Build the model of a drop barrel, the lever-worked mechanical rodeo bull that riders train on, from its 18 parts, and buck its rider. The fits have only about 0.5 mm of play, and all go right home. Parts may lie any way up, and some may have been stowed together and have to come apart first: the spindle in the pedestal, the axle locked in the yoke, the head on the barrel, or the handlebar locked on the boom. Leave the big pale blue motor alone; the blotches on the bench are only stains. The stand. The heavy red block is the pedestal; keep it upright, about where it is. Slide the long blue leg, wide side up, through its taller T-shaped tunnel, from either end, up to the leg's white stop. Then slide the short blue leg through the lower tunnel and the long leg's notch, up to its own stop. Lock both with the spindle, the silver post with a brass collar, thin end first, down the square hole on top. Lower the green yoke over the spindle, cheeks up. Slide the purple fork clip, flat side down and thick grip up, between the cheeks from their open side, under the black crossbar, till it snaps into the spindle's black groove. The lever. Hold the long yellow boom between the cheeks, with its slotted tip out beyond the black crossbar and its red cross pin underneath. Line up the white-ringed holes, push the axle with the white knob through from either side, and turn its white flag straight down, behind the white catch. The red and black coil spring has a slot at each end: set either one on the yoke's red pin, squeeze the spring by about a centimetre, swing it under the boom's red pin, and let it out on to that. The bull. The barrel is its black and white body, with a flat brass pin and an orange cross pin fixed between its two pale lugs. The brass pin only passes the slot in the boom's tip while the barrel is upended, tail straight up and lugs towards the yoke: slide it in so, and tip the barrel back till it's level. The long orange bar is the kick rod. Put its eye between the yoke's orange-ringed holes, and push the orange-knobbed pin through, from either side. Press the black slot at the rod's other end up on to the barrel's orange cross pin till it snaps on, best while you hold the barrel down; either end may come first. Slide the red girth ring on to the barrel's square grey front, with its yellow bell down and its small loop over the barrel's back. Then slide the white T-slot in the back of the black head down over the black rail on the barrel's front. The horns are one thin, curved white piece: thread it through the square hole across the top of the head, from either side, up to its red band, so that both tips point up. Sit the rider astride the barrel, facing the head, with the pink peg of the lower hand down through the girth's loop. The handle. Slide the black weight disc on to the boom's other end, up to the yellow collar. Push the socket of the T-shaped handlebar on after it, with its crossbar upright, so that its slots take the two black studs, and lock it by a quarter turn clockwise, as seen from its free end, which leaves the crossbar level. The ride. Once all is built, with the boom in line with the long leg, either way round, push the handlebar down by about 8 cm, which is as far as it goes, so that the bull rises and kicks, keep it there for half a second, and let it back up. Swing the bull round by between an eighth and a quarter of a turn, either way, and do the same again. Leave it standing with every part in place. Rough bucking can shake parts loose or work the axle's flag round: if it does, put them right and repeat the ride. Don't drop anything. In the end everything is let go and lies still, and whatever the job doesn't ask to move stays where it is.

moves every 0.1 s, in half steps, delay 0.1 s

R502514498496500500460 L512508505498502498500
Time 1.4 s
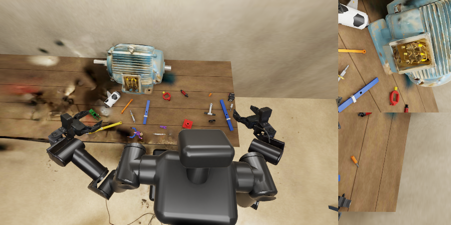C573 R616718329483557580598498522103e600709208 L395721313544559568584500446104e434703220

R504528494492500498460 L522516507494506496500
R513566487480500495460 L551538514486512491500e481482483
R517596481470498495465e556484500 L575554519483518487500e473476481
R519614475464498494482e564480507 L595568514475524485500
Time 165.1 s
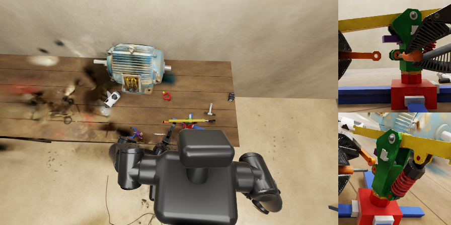C573 R536775298440536572550587498013e621699204 L515775314541501591496600500010e440708259

R500496506
R500496506
R500496506
R500496504
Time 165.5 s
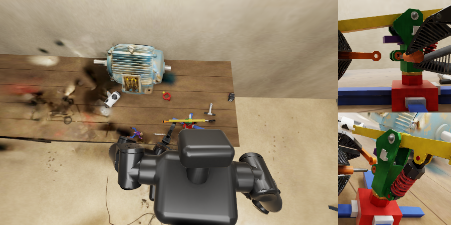C573 R536775299440536572550587498013e621699204 L515775315541501591497600500010e440708259

hold
hold
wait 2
L506498498498502500491
L512498497
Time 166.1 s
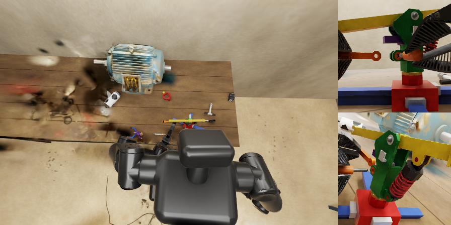C573 R536775299440536572550587498013e620699204 L516775315541502591497600500010e440708259

L514498493500504500491
L516500491498504500491
L510500494
L504498496
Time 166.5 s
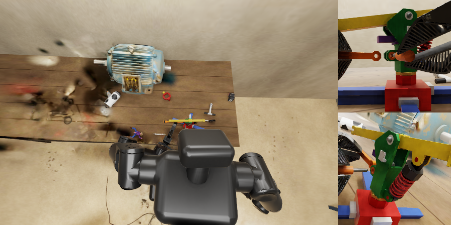C573 R536775299440536572550587498013e620699204 L518775314542502591497600499010e441708260

hold
hold
hold
hold
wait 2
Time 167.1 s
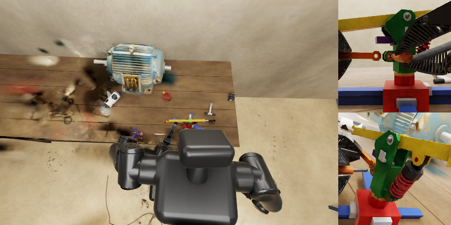C573 R536775299440536572550587498013e620699204 L518775314543502590497600499010e441708260

hold
L504500500
L508500500500502502491
L514500501
L516498501
L512498501
L506500500
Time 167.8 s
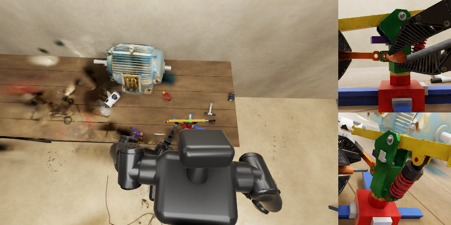C573 R536775299440536572550587498013e620699204 L520775314544503590496600499010e442708260

hold
hold
L506502500
L512502501
L516502501
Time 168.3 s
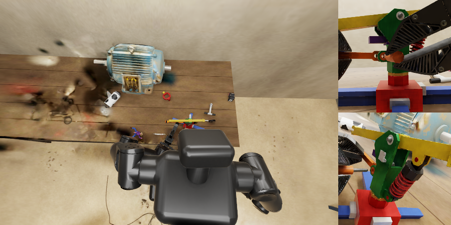C573 R536775299440536572550587498013e620699204 L522775314544503590496600499010e443709261

L516502501498500500491
L508502500
hold
hold
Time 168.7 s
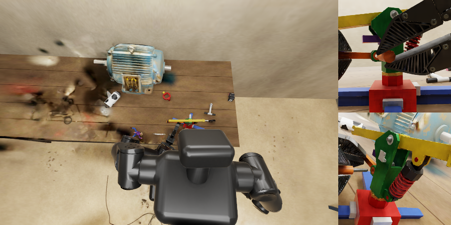C573 R536775299440536572550587498013e620699204 L524775314544503590496600498010e444709261

hold
L502500500498500500491
L504500502496502500491
hold
hold
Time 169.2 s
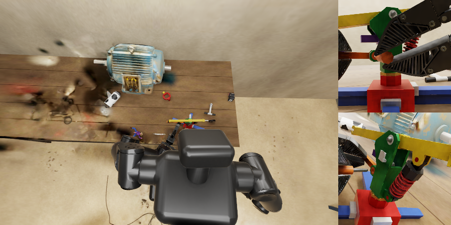C573 R536775299440536572550587498013e620699204 L524775314544505589496600497010e444709261

hold
hold
R502500508
R501500516498504500490
R501500520
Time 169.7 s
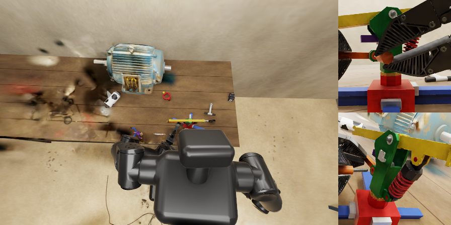C573 R536775300441536572550587497013e620699205 L524775314545505589496600496010e443709261

R499498518
R501500518
R503500518
R501500512
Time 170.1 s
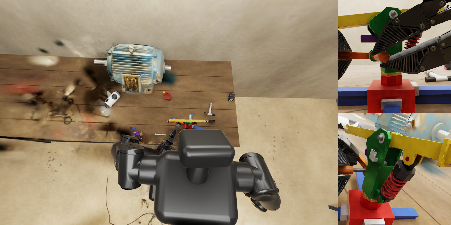C573 R536775303441536572549587496013e620700206 L524775314545505589496600496010e443709262

R504500508
R504500506
R504500506
R504500506
R504500506
R504500506
R504500506
R504500500
R502500492
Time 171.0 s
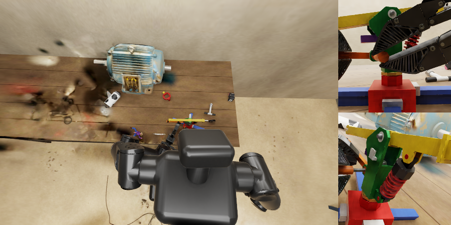C573 R536775303441536572549587496013e620700206 L524775314544505589496600497010e443709262

R501498486498502500490
R497496482496504500490
R499498488
R498500492
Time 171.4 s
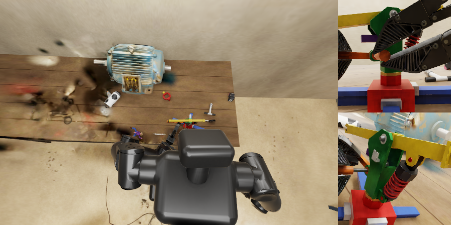C573 R536775301443538573550587494013e620699204 L524775314545505589496600496010e443709261

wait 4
L498498502
L498498502498502502491
hold
hold
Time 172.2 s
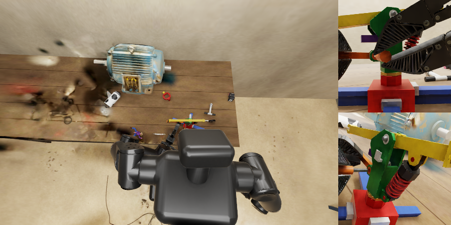C573 R536775301443538573550587494013e620699204 L524775314545506589496600495010e443708262

hold
hold
R500500504500498500490
R500502506502496500490
R501502512
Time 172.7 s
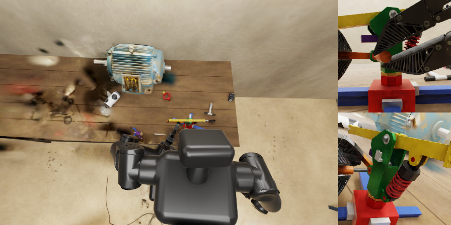C573 R536774301442537573549587495013e620699204 L524775314545506589495600495010e442708262

R503504512
R503502514
R505502518
R507500516
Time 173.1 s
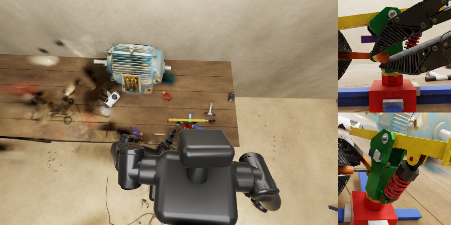C573 R535775302441537572549587496013e620700205 L524775315545506589495600496010e442708262

R509498516
R509498516
R509498516
R509498514
R509498514
R509498516
R509496516
R510496508
R508496500
R506496496500506500490
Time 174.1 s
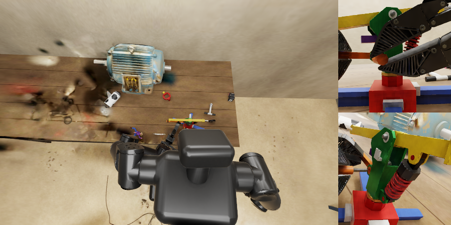C573 R535775302441537571549587496013e620700206 L524775314545506589495600496010e442708262

R502496490498506502490
R500498492
hold
hold
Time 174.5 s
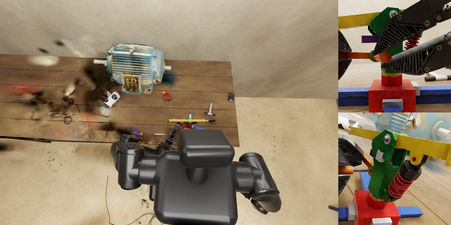C573 R535775300442537573549587494013e620699204 L524775314545506589495600496010e442708262

hold
R504500502502498500490
R506502502504496500490
R506504500
R504506500
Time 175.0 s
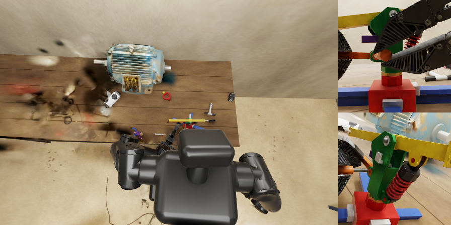C573 R536774301441536573548588496013e620699204 L524775314545506589495600496010e442708262

hold
hold
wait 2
R500500504
R500500510
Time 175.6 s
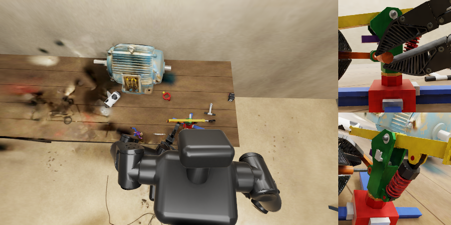C573 R536775301441536572548587496013e620699205 L524775314545506589495600496010e442708262

R501500514
R503502514
R501502514
R501500516
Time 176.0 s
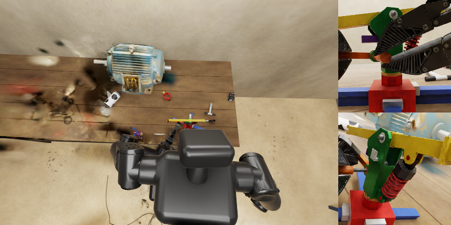C573 R536775303441536572549587496013e620700206 L524775314545506589495600496010e442708262

R502500510
R500500504
hold
hold
R501500514498502500490
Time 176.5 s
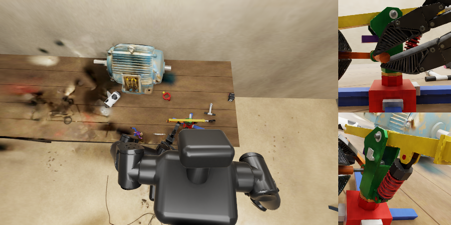C573 R536775304441536572549587496013e620700207 L524775314545506589495600496010e442708262

R501500526498504500490
R503498530
R503500524
R503500516
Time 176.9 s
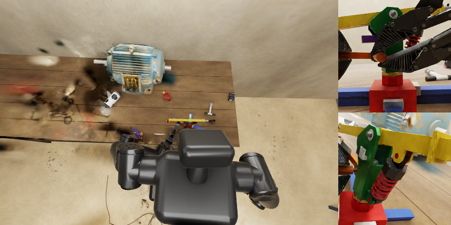C573 R536775307442537573548587495013e619701208 L524775315545506589495600496010e442708262

R504498508
R502498504
R502500504
R502500504
R502500504
R502500504
R502500504
R502500504500502500516
R502500504500502500516
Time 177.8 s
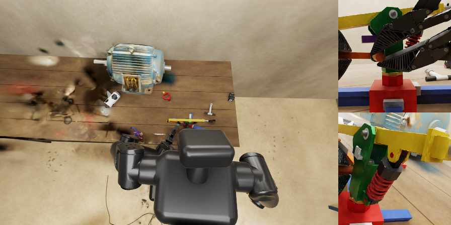C573 R536775309442537573548587495013e619702209 L524775315545506589495600496010e442708262

R502498502500502500513
R504500502500500498506
R504500502
hold
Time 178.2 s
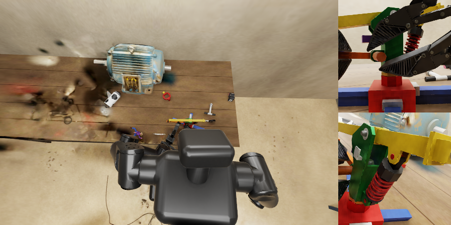C573 R536775309442537573549587494027e619702208 L524775314545506589495600496010e442708262

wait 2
R506496496
R508492490
R519488477 L500504500498500492491
R526486463 L500506502497502484491
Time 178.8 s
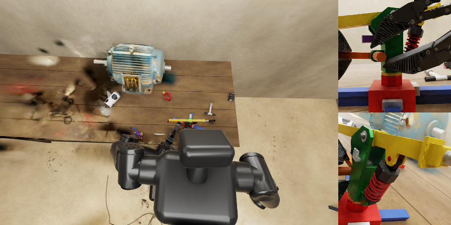C573 R538774308442537573549587495027e620700208 L524775314545506589496600495010e442708262

R517486439510492502500 L498508504497502482491
R500488418522484505500 L498508504497502482491
R490500399526480505500 L498504502496500490514
R485502395530476505500 L500502502500500498511
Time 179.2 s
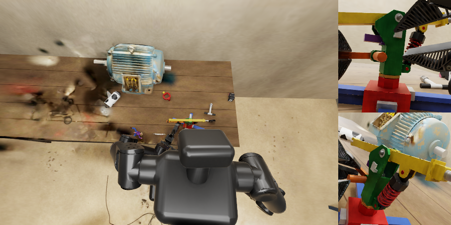C573 R540769297436525572547588510027e623696203 L524776315547502588508599493010e442708262

R486502411524480505500 L500500504500500500522
R491502430518484505500e477502477 L498500506500500500516
R492500452512488503500e481502481 L498498508500500500523
R499506472506496500500 L498498508502498502517
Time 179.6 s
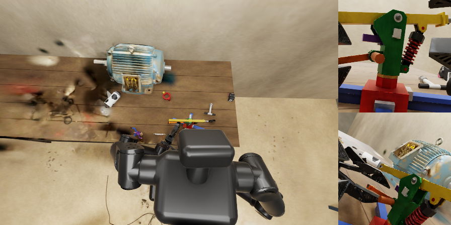C573 R537768280425510565540585533027e621696200 L525776315548503588509599492035e442708261

R499502486 L494498500502498502511e495502488
R498502492 L490498490
R498500496 L471498473498496500500
R498500496 L462490460498494498500
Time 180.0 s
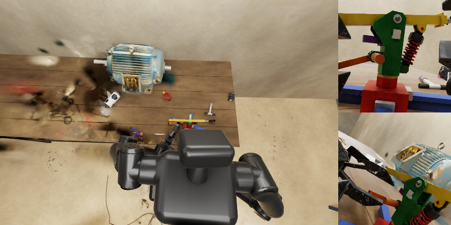C573 R537768278424509565540585535027e619696199 L524776313547502588509599493046e440708260

R498500496 L429464471490480496540
R498500496 L402438488482466493540
L383446517480462495536
L376468537480464497518
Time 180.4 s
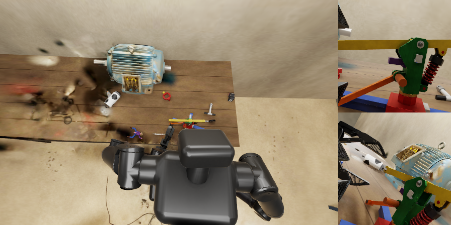C573 R537768278424509565540585535027e619696198 L509768308533509594514598486079e430703255

L372490552484466499507
L373506557484468501500
L373516557484470501500
L375518559484470501500
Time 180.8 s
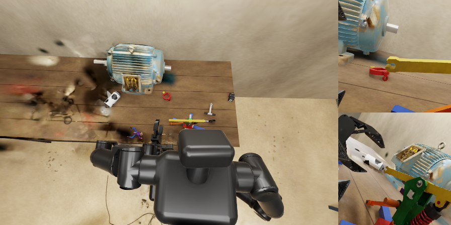C573 R537768278424509565540585535027e619696198 L485767318510522597520595476091e419695252

L373520559484470503500
L375518559484472503500
L373516557484472501500
L371512558486470501500
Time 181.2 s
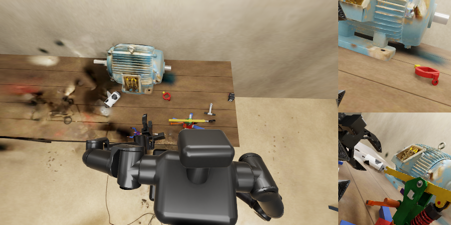C573 R537768278424509565540585535027e619696198 L460773328490536593526591467091e413688254

L369510558486470503500
L369508558486472501500
L369504556486470501500
L365500554484470501500
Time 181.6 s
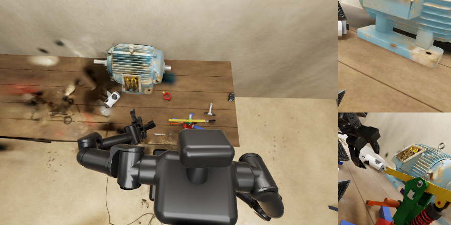C573 R537768278424509565540585535027e619696198 L435778337472548583533586461091e409681256

L368496552484470499500
L362492550486470499500
L368490544486470499500
L370486538486470499500
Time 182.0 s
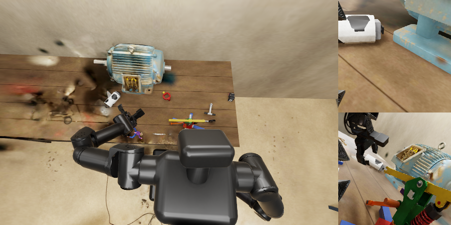C573 R537768278424509565540585535027e619696198 L406780345455561565545579457091e406676260

L392482533492476498500
L411482526494480498500
L441488515496486500500
L461488514498490500500
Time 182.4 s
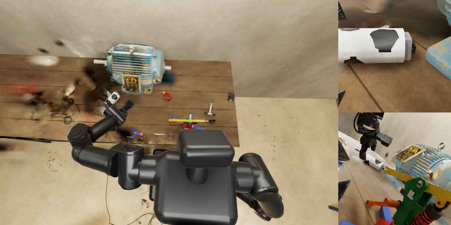C573 R537768278424509565540585535027e619696198 L390779349448566555551575459091e406673263

L484496505e499492512
L492492506
L494492506
L494494504
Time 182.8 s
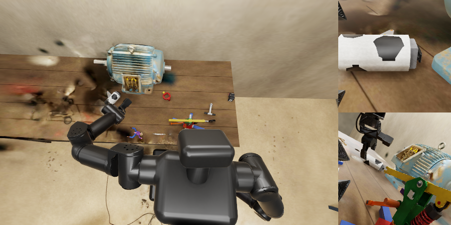C573 R537768278424509565540585535027e619696198 L387778350447567553553574459091e406672264

L494498500
L494496500
L496496500
L496496500
L496498500
L496498500
L496498500
L496498500
L496498500
L496498500
L496498502
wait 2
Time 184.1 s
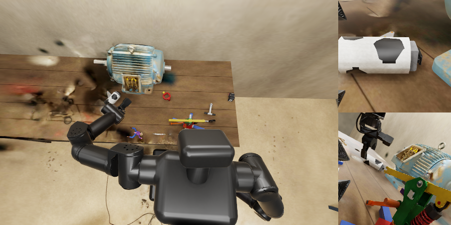C573 R537768278424509565540585535027e619696198 L386778350447566553553575460091e406672265

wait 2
L487514511
L473530523
L473538525502500498500
L477536525
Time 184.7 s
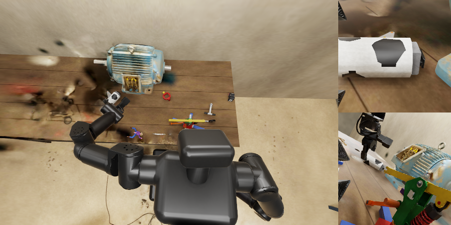C573 R537768278424509565540585535027e619696198 L382781354447566553553575460091e408675266

L479530521
L485526519
L491518514
L496514510
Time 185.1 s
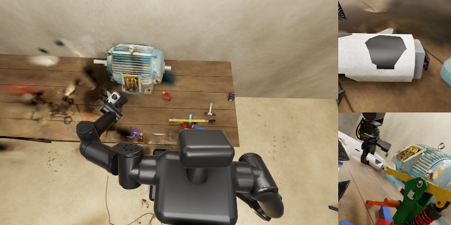C573 R537768278424509565540585535027e619696198 L378787358447566553553575461091e412679269

L500510506500500500460
L506510498498500500460
L508506494498500498460
L504502496500500500460
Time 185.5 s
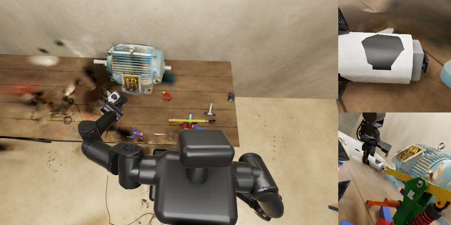C573 R537768278424509565540585535027e619696198 L377787359447566553553575461066e413680270

L502502498500500500460
L502502498500500500460
L502502498500500500460
hold
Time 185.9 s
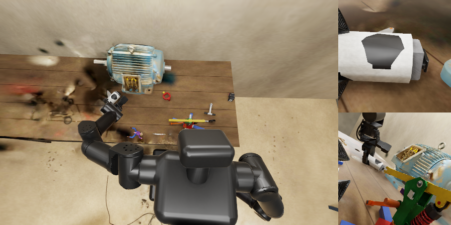C573 R537768278424509565540585535027e619696198 L377787359447566553553575461065e412680270

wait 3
L502494500
L502488500
L500468500500504502490
L498450500502506504490
L511448482507522516490
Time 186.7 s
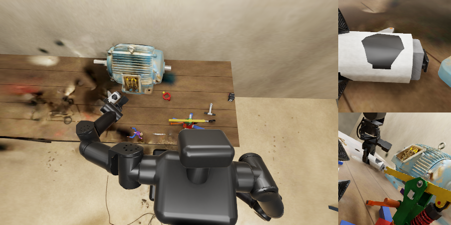C573 R537768278424509565540585535027e619696198 L379784358447566554552575459065e410678268

L528456465511538528490
L541478440507544532490
L543482438507544532490
L546482444507544532490
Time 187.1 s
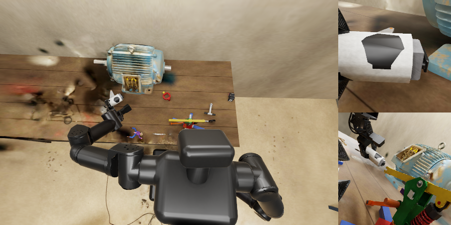C573 R537768278424509565540585535027e619696198 L385775352452550572524586456065e405672261

L550482446507544532490
L554482448509544532490
L556484448509544532490
L562484455507542530490
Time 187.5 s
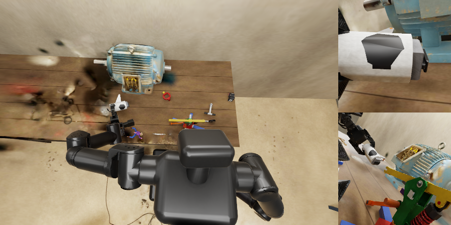C573 R537768278424509565540585535027e619696198 L398769341471532590484591462065e403671256

L564482461509542530490
L567478473513544533490
L571482477513544533490
L573482483513542531490
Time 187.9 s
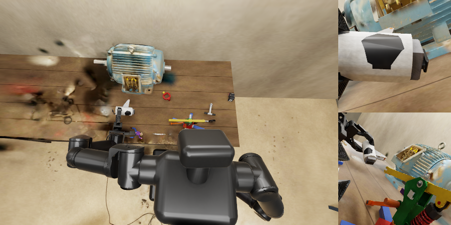C573 R537768278424509565540585535027e619696198 L413765336496520598453586480065e403672253

L573482485513542531490
L575480487517542533490
L573482489517540533490
L575484487517540531490
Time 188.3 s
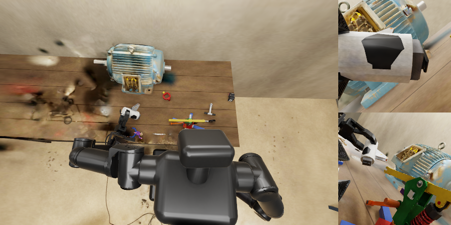C573 R537768278424509565540585535027e619696198 L428760332522511597431572507065e405675254

L573482487519542531490e511512523
L573486487519542531490e511512525
L576482491521542531490
L573484487523542531490
